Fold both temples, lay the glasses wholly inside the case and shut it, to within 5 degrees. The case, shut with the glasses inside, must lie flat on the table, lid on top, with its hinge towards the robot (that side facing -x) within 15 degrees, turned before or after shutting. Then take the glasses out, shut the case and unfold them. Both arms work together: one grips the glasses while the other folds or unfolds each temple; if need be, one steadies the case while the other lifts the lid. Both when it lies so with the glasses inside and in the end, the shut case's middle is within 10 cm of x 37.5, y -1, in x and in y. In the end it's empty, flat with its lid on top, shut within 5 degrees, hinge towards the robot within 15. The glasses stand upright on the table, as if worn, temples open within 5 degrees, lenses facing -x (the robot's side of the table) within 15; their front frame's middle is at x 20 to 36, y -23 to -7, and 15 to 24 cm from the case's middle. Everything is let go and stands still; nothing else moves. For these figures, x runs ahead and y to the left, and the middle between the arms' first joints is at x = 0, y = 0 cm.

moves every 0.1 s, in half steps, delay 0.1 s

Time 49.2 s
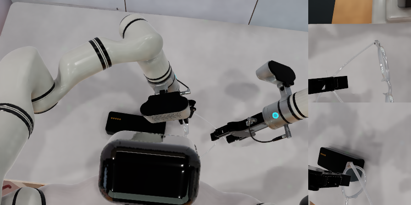C565 R544734325438578494578562509055e611645286 L520733340532594487405532498006e448654325

R526500453
R518500462
R513502469
R506502483
R505504493
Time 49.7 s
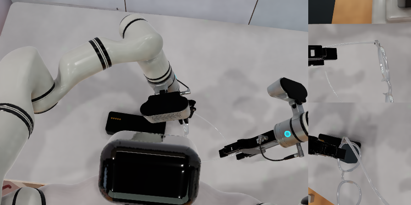C565 R547734317438578494578562509056e614643280 L520732340532594487405532498006e448654325

R499504514
R493506535
R482504562
R475504577
R480498580
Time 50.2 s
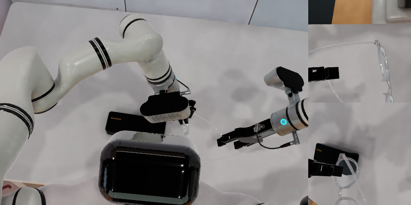C565 R546735330439579495578562508056e610645287 L520733340532594487405532498006e448654325

R489496571
R496496565
R496496559
R494498541
R491498529
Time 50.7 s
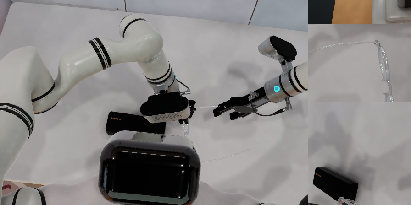C565 R545734347439579495578562508056e601647301 L520733340532594487405532498006e448654325

R495500511
R496500504
R511494485 L502500496
R521488468500500498500 L502500496
R549462463499502488500
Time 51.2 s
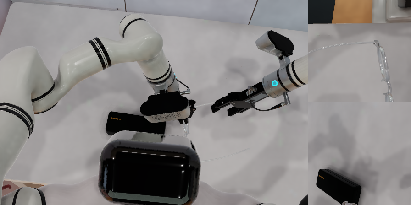C565 R546732345438578493578562509056e601644301 L520733340532594487405532498006e448654325

R563436466498502482500e554442457
R573420469500500478500e548428457
R575416463500498476500
R562430472500500480500
R546448479499502486500
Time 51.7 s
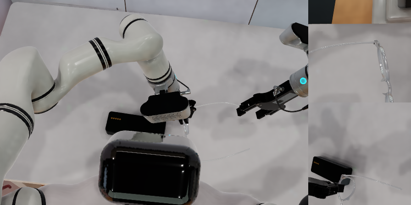C565 R560713337452587493587549508056e611631292 L521733340532594487405532498006e448654325

R527476487497500492500
R512494495
R504502498
R504502496
R504502496
R504504496
R504504496
R504502496
R504502496
R504504496
R504504496
R504502498
R504502498
R504504498
R504504496
R504504496
R504504496
R504504498
R504502498
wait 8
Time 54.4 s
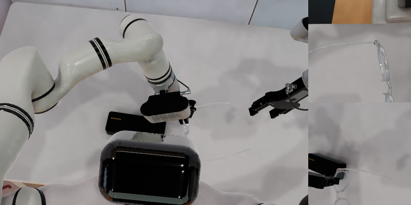C565 R563709335455589492589546508056e612625291 L521733340532594487405532498006e449654325

L500502498498488502496
L501504494495478507496
L501512488491466509496
L503514486489454511496
L504516483489452511496
L502516484489452511496
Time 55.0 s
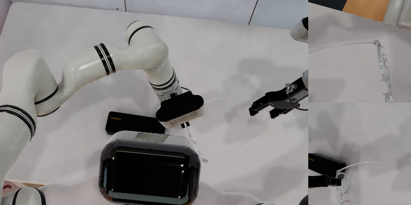C565 R563709335455589492589546508056e612625291 L521735338528595490410523462006e450655324

L502516482489452511496
L502516484489452513496e514494501
L502514484489452513496e516490502
L509510487489452509496
L507514485489452511496
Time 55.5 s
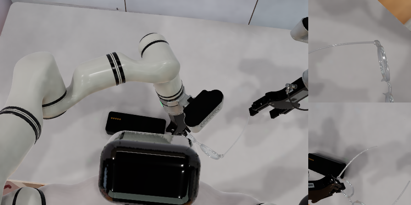C565 R563709335455589492589546508056e612625291 L522739334521597491436507423006e454655323

L506514483489452511496
L506512481489452511496
L504512483489452511496e522490498
L505514487491462509496e518488500
L507514491493470507496
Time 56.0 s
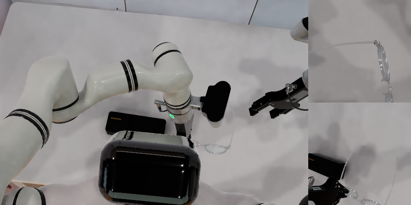C565 R563709335455589492589546508056e612625291 L522742330515598490475494403006e459656321

L505518493496480504496
L507520493498492500496
L502522498
L500524498e502494502
L500516498500498500519e502492504
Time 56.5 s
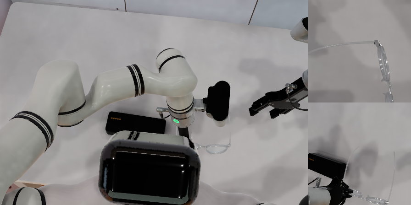C565 R563709335455589492589546508056e612625291 L523748329514598489483491402006e462656320

L502500504500498500518
L500498504500500500514
hold
hold
hold
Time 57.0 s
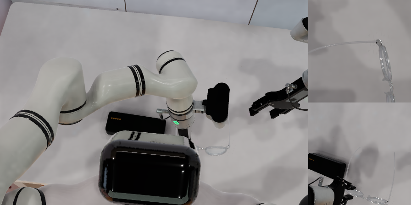C565 R563709335455589492589546508056e612625291 L523748329514598489484491402023e461654321

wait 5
L498478502
L494458505
L483442508
L471436507
L451432509
L436430508500498498500e423466532
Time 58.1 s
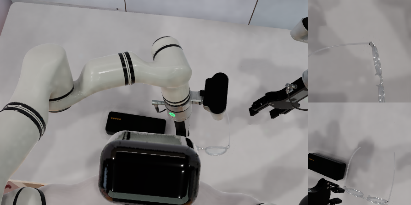C565 R563709335455589492589546508056e612625291 L518733329514598489483491402023e452650325

L417450518499498494500e396480522
L402470528501498490500
L394484530499496488500
L394488530499496486500
L393488533499494486500
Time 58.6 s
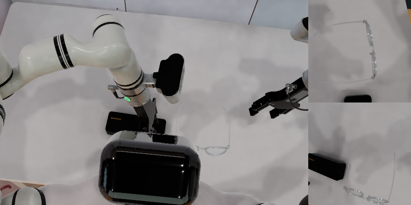C565 R563709335455589492589546508056e612625291 L496724334524596488481493402023e426647326

L394488530496496484500
L394490528496496484500
L394490528499494486500
L416492522499494490500
L437494514497496492500
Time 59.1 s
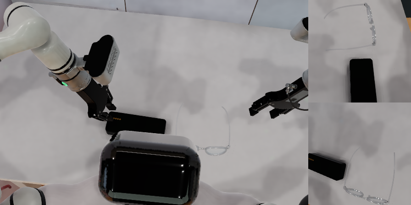C565 R563709335455589492589546508056e612625291 L471721342537592488482495402023e403647316

L468498505e484508483
L488502501e497510492
L502502498
hold
hold
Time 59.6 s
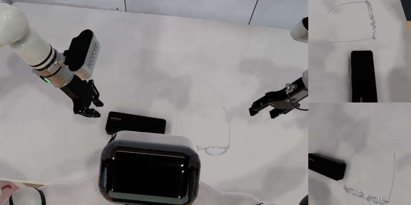C565 R563709335455589492589546508056e612625291 L467720342539591487482494402023e400647313

hold
hold
hold
hold
hold
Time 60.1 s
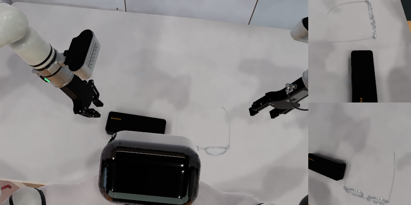C565 R563709335455589492589546508056e612625291 L467720342539591487482494402023e400647313

hold
hold
hold
hold
hold
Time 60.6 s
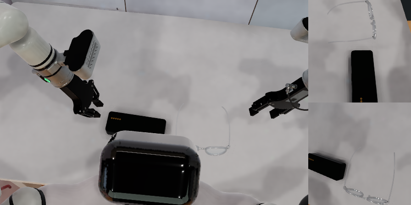C565 R563709335455589492589546508056e612625291 L467720342539591487482494402023e400647313

done
